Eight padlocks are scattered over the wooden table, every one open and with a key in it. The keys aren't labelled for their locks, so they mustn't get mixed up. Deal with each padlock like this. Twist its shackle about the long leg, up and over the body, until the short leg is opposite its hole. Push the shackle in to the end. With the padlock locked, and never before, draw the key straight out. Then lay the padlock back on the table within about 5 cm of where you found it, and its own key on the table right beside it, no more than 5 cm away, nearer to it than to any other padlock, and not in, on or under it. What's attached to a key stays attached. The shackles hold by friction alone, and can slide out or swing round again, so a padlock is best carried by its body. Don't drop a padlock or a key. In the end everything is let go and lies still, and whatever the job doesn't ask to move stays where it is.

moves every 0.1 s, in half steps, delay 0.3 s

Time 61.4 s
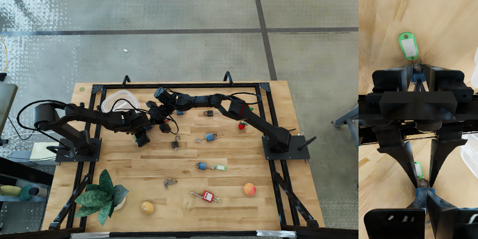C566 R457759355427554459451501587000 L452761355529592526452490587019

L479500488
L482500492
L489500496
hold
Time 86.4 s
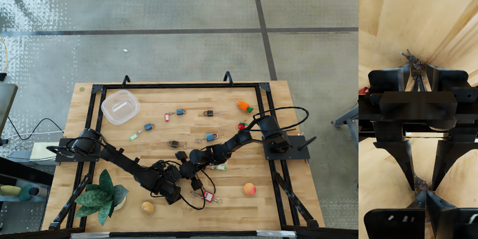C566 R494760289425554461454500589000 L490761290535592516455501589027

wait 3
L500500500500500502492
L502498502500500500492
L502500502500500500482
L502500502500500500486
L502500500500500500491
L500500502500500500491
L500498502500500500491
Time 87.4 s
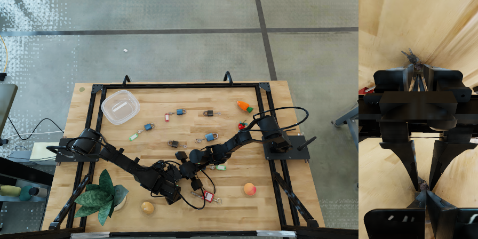C566 R494760289425553461454501589000 L490761290535592516455501589016

L496500499
L491500496
L484500491
L478502490
L478500490
L482500492
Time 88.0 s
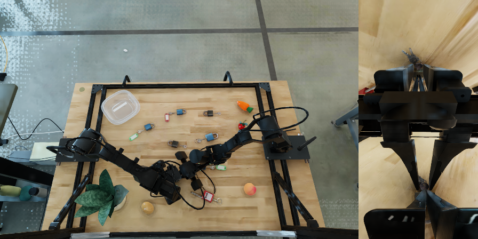C566 R494760289425553461454501589000 L489761289535592516455501589015

L491500496
L496500499
hold
hold
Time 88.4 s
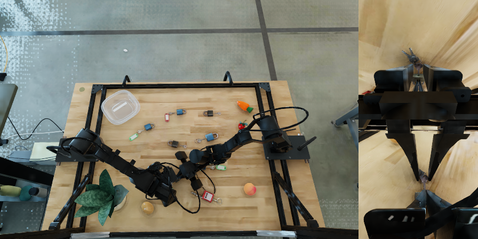C566 R494760289425553461454501589000 L485761288535592516455501589015

hold
hold
R500494500 L500500500500500500514
R500488500 L500500498500500500513
R502480502 L502498500500500500510
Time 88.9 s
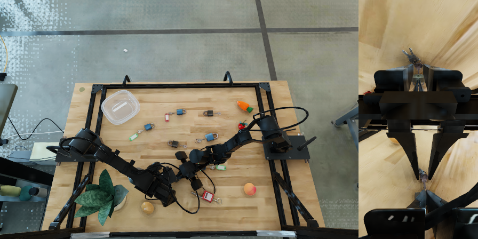C566 R494760289425553461454501589000 L485761288535592516455501589015

R505474503 L502494500
R511462496501512496500 L502480502501508496500
R516456490506524489500 L504468499504516491500
R553452469509548474540 L511442502509542476472
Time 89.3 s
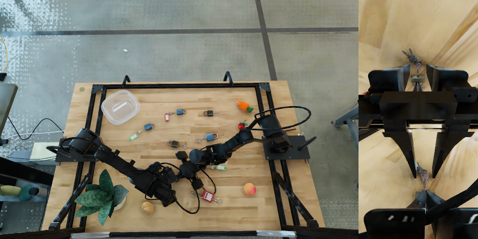C566 R495759290426555461454501589000 L485761288534592516455501589027

R588450451508568461540 L517418503511562463472
R610470438503576456540 L526410497509572457485
R610488440499576455531 L533414493506572458500
R599506445494566460518 L538468488500564461500
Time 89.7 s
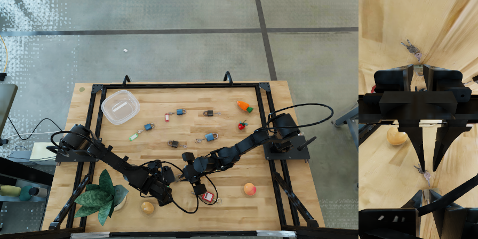C566 R502752285428567481475501597019 L486753288546588511474502596008

R586508451491560467508 L538520486497558466500
R558510465491540477500 L525538491495540477500
R534504475493526487500 L513526495497526486500
R512500489497510495500 L504510499499510494500
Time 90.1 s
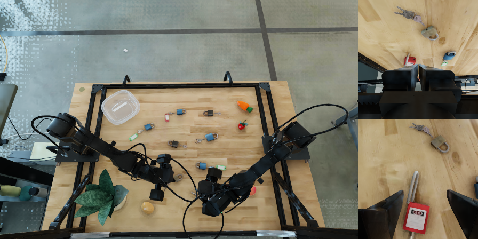C566 R523751274451586512526501597059 L493743286568572484521501598000

R503496495
R497496496
R497496496
R497496496
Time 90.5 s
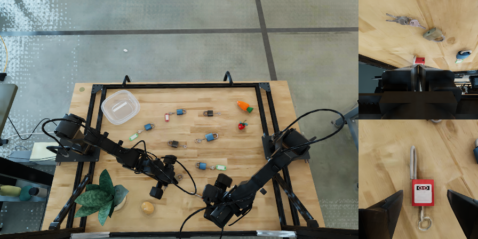C566 R530752270461591517541500591059 L496748285570566471537502593000

R497496496
R498496498
R498496498
hold
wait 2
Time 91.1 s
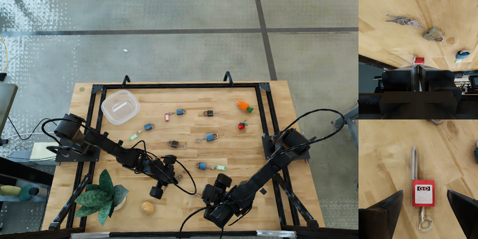C566 R529752270461590517541501591059 L496748285570566471537501593000

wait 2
R502518500
R502536500500502500500
R500544500
R498544500
R498530500500500500495
R500520500500500500495
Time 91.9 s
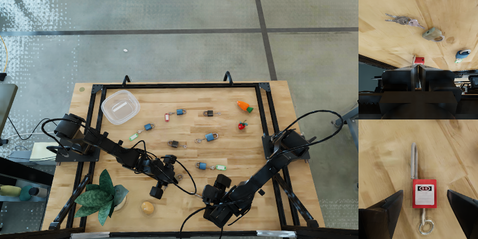C566 R529756270461591517541501591059 L496748285570565471537501593000

R500508500500500500468 L505498493
R500504502500500500471 L510498490
R500500500500500500482 L518494478499500496500
R500500500500500500489 L520492469497500495500
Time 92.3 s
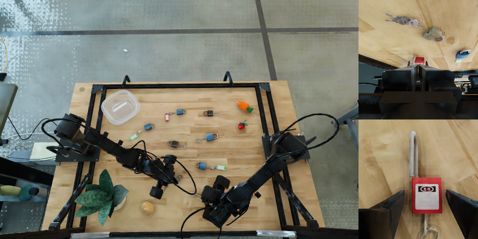C566 R529762270461591517542501591050 L496748285570565471537501593000

R500494500500500502489 L523490465497500495500
R500490500501500504489 L525490464497500495500
R500480502509496523490 L523494465499500494500
R498476502516494538490 L523494465499500494500
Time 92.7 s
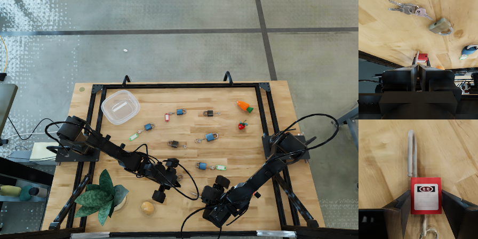C566 R529762270461591517542501591038 L499747280571563471537501593000

R498478500520494545490 L524496470497500495500
R498480500517496543490 L526496476
R498490500509498525490 L519498486
R500496500502500508490 L514498491500500498500
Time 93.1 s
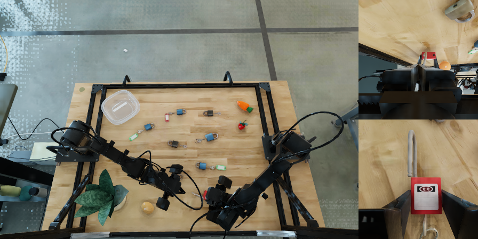C566 R529758270446581522538501592038 L504745274574560470537501593000

L507500496
hold
hold
hold
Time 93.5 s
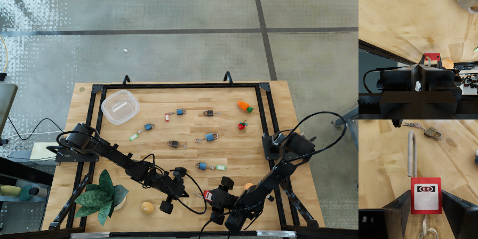C566 R529757270434571525537501593038 L508745271575559469537501593000

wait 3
L513504495
L528508488
L530506488
L525506493
L517492505
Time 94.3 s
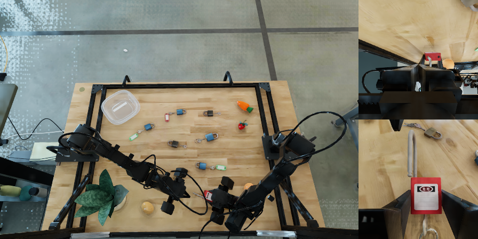C566 R529757270434571525537502593038 L510746270575559469537501593000

L513484514
L511484524
L512488528
L510496531
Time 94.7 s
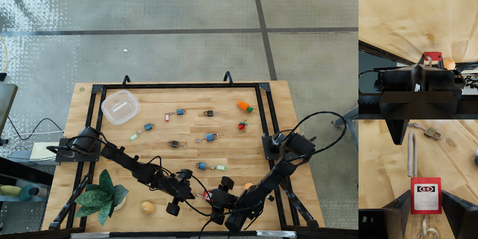C566 R529757270434571525537502593038 L514746270575559470537501593000

L509502533
L507510531
L502518528
L497518517
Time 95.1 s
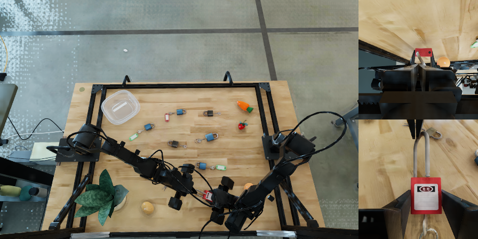C566 R529757270434571525537502593038 L516744275575559469537502593000

L493518506
L485508499
L477498497
L475500499
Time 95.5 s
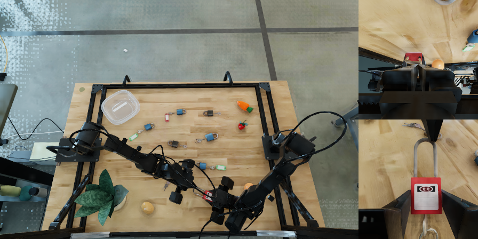C566 R529757270434571525537502593038 L517747280575559469537502593000

L480504500
L493506497
L507506494
L519506494
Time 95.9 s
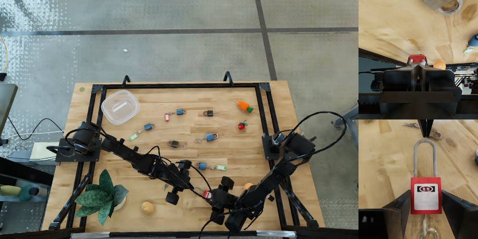C566 R529757270434571525537502593038 L513748279575559469537501593000

L521508492
L517506494
L513506495
L508504498
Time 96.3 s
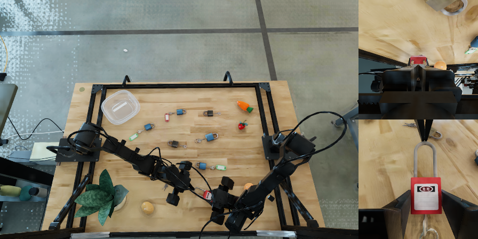C566 R529757270434571525537502593038 L514749278575559469537501593000

hold
hold
hold
L487502505
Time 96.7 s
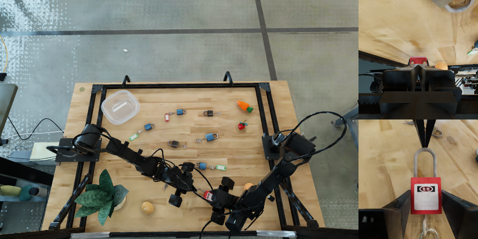C566 R529757270435572524536501593038 L516750277575559469537501593000

L474504512
R498504502498500492490 L477504509
R502512498494498481490 L487502505
R502522500486498464490 L500498500
R502530500482498451490 L508500498
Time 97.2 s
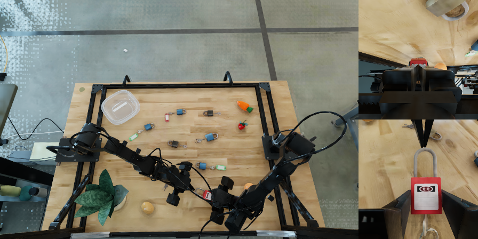C566 R529756270434571525537502593038 L513750278575559469537501593000

R502524500486498460490 L527506490
R504516497491498475490 L539512484
R504510497496498491514 L545518482
R504508499499500496510 L545520480
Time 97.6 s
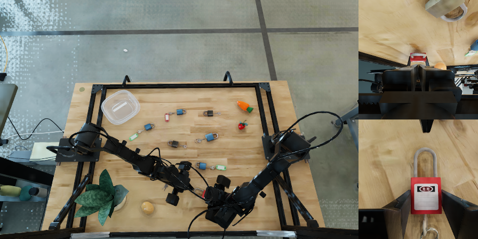C566 R529760270453587517537502593038 L514750278575559469537501593000

R510502498502500498507 L540514486
R515500495 L532508487
R531498490511500494500 L530506488
R539496484523500491500 L532506487
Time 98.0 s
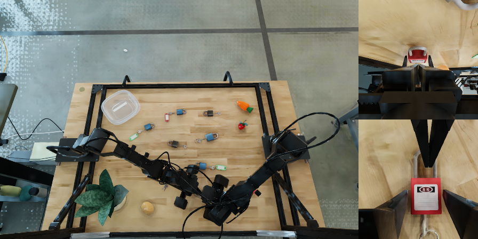C566 R529762270460590515537501593047 L524755275575559469537501593000

R536500486532500487500 L525506493
R527504494536500484500 L512510498
R514504497523500491475 L504512499
R508504500507500496475 L502510500
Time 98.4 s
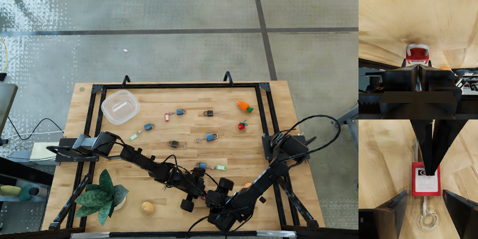C566 R535761267464590526536487592047 L529756272575559469537501593000

R502506500500500498485 L500508500
R502504502 L498508500
L496508501
L496508501
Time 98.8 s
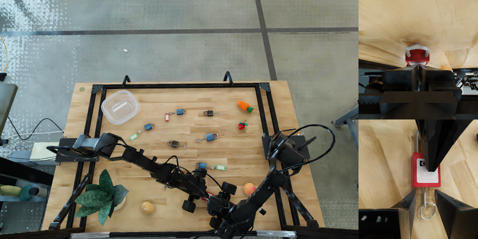C566 R537762267467588535536477590024 L530757272575558469537501593000

L498506502
hold
L498504500
hold
